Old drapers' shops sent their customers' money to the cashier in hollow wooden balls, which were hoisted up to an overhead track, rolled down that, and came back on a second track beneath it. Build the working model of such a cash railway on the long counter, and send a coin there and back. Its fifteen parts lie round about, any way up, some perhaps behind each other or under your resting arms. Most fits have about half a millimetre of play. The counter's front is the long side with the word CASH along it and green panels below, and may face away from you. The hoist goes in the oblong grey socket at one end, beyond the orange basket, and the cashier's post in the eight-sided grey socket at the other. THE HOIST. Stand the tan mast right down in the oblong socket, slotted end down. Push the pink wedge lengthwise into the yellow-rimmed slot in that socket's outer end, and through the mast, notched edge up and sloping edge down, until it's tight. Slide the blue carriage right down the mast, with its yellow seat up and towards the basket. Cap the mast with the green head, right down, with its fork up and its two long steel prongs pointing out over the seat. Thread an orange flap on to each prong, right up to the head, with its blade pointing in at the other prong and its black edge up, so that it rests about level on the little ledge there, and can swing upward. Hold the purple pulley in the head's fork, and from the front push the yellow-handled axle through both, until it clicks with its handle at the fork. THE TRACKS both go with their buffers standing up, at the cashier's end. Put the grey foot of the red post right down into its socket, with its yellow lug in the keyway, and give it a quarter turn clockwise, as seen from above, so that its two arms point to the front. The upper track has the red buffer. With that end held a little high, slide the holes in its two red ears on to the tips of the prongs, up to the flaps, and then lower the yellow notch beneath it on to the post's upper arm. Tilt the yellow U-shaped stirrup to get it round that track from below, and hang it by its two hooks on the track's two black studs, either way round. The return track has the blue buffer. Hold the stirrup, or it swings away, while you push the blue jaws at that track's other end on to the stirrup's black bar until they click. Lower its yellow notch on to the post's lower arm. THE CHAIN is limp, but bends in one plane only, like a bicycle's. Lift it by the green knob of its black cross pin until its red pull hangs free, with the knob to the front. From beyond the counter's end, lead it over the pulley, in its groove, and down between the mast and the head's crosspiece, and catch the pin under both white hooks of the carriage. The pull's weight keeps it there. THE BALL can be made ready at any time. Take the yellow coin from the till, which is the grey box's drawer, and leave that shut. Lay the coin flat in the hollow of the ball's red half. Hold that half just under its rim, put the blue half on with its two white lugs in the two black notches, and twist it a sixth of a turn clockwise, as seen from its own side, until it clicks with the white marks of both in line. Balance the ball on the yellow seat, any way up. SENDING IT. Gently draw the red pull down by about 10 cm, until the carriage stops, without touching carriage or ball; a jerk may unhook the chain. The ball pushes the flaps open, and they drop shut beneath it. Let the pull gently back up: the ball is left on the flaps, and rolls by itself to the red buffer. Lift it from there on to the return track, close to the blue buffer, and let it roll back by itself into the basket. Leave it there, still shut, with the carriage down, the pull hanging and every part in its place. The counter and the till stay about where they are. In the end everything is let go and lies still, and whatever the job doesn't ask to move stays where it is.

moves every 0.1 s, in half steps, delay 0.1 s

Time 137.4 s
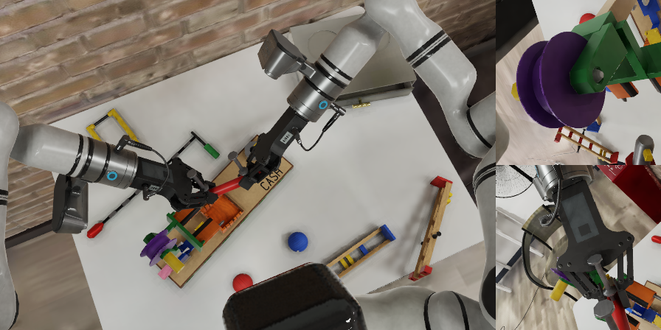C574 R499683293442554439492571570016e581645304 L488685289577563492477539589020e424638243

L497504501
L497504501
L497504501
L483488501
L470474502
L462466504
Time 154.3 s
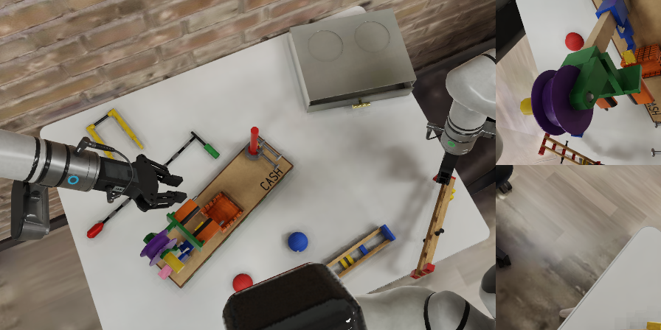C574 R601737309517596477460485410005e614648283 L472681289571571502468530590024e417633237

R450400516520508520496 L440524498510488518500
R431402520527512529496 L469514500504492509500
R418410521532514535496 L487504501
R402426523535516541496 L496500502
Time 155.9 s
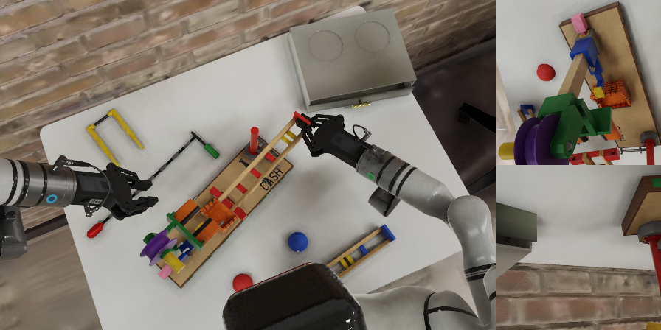C574 R523706330428531561434495425005e594674227 L462685288562577511458521588024e411633228

R473514490501502510496e496500495
R489510491e513496499
R504506498
R503502502
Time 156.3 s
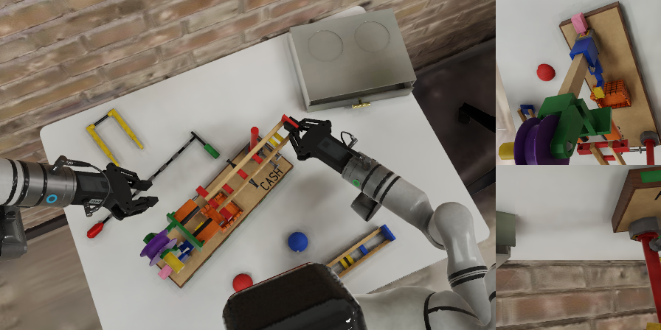C574 R519709329427526563433492426005e591675226 L462685288562577511458521588024e411633228

hold
hold
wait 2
R501500498
R500502496
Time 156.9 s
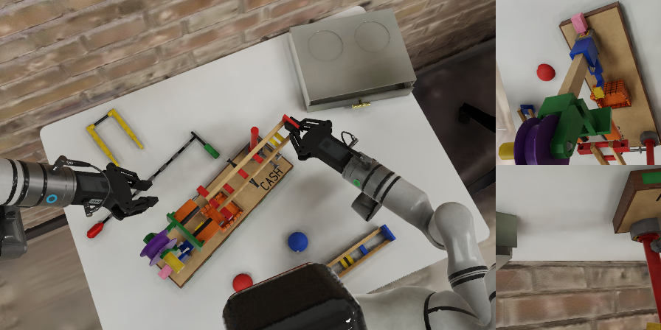C574 R519709329427526563433492426005e592674226 L462685288562577511458521588024e411633228

R497502493498500499496e528490504
R495500492e537488509
R499502494
R498502496
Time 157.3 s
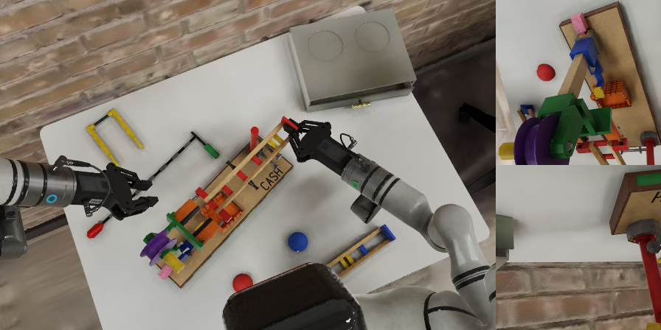C574 R519709328427527563433492426005e595673227 L462685288562577511458521588024e411633228

R493500493499500502496
R494500491e522492507
R494502491e525490509
R497504493497500501496
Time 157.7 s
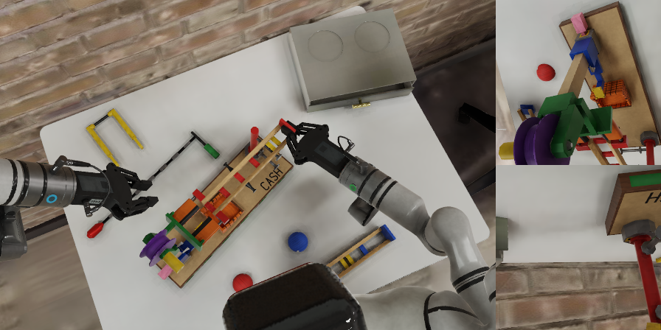C574 R517709327427527563433492426005e597672227 L462685288562577511458521588024e411633228

R493502493
R491502492
R496502495
R498502496e507498504
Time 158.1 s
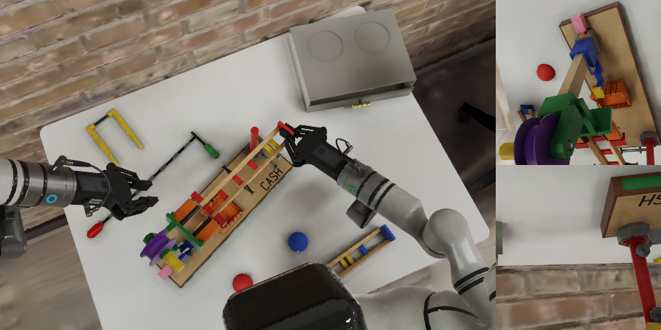C574 R516710326427527563433491426005e599672227 L462685288562577511458521588024e411633228

Re508498505
hold
hold
R498504499497498501496
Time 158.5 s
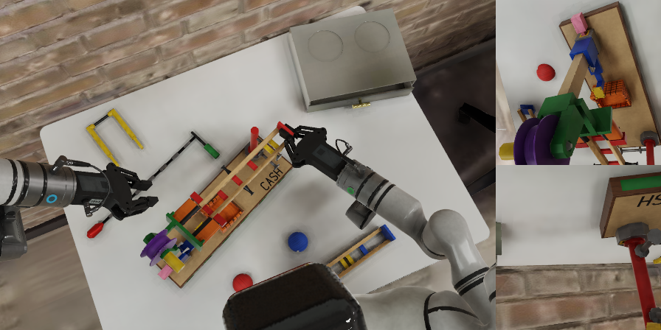C574 R516710326427527563433491427005e599672228 L462685288562577511458521588024e411633228

R500508500496500502496
R500510500495500504496
R498510499495500504496
R498510499497500505496
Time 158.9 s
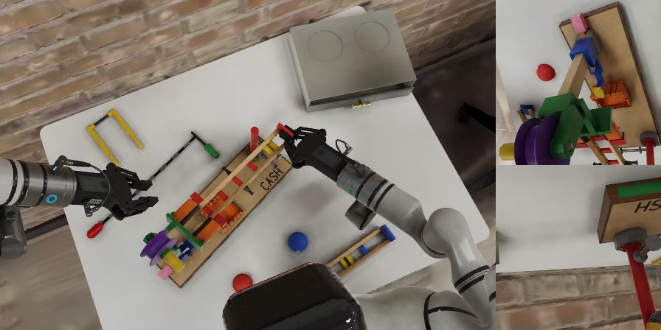C574 R516711326427527562433487427005e599672228 L462685288562577511458521588024e411633228

R498510499497498505496
R498504499e512498510
Re515496510
hold
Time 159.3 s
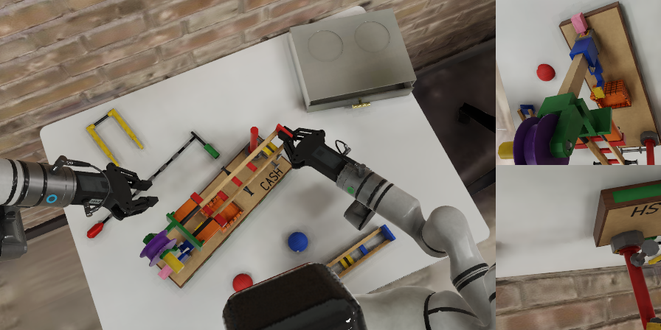C574 R516713326425526561434484426005e599672229 L462685288562577511458521588024e411633228

hold
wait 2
R500502500500500500514
R500502500500500500510
R500500500500500500508
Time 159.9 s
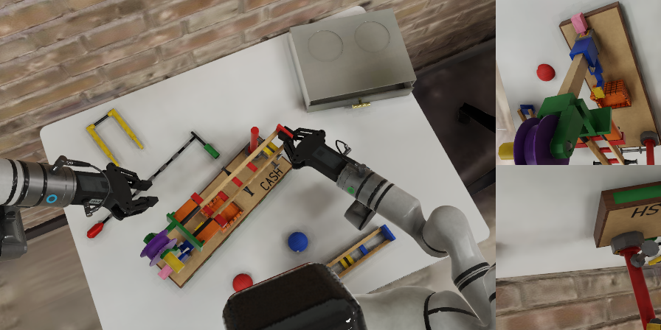C574 R516713326426527561434485426010e600672230 L462685288562577511458521588024e411633228

hold
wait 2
R497480505 L496512507507506504500
R495460511 L491524511512512510500
R495454516 L482548522522526526500
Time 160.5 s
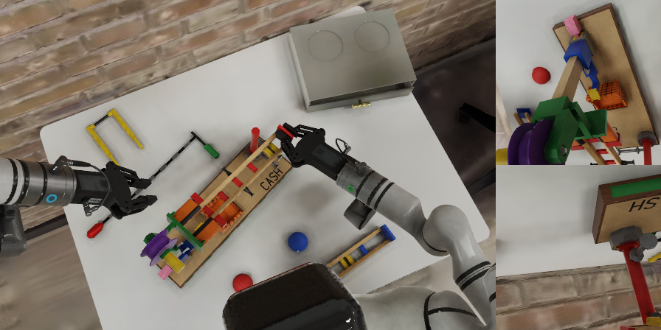C574 R516710326425526561434483427014e602671231 L461686289561579512460516590024e412633228

R499458516 L474566531531536536500
R499476509 L472570537533542542500
R502494504 L471572534529544544500
L473570535526548545500
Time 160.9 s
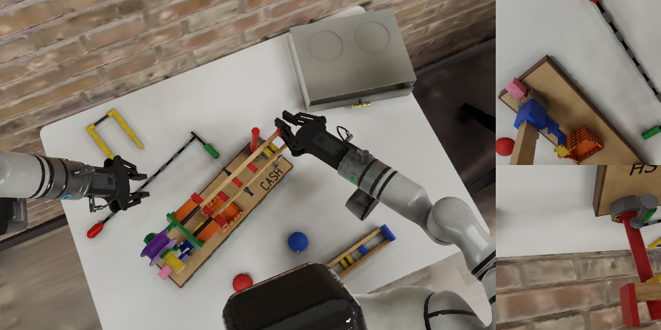C574 R515703329426526561434484426014e610668237 L455699295542589516485489598024e413634231

L473570535523548546500
L472570537520550546500
L475570536516552546500
L475568536511550547500
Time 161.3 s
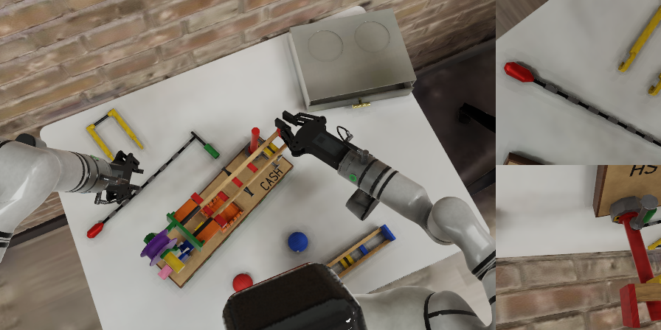C574 R515703329425527561434485426014e610668237 L448714302516596521528475593024e417637236

L476568537508550548500
L476568537503550547500
L479570537500550545500
L488552530499536532500e547530530
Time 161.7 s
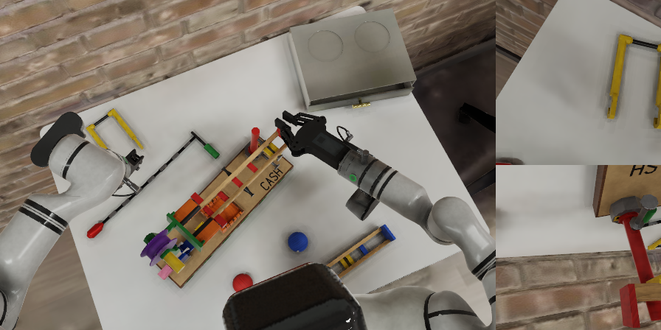C574 R515703329425527561434485426014e610668237 L441729309490597523565489575024e425640243

L497536519499524521500e538526519
L498520506498512511500
L503508502
L502500501
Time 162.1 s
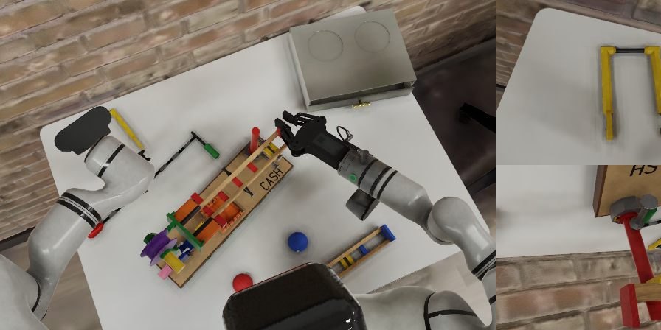C574 R515703329425527561434485426014e610668237 L439735312481595525577499564024e431643247

hold
hold
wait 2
L487506506
L474510514
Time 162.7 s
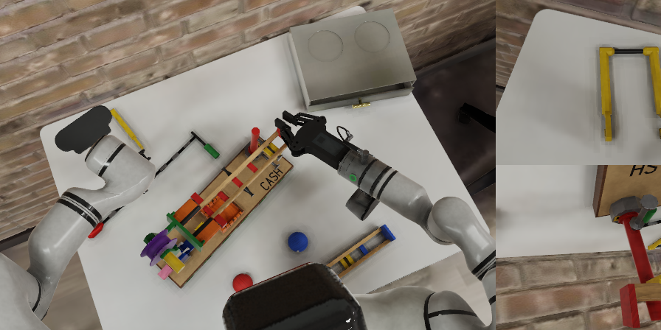C574 R515703329425527561434485426014e610668237 L439735313480595525577499564024e431643247

L462518519
L460524522
L471528515
L490530512
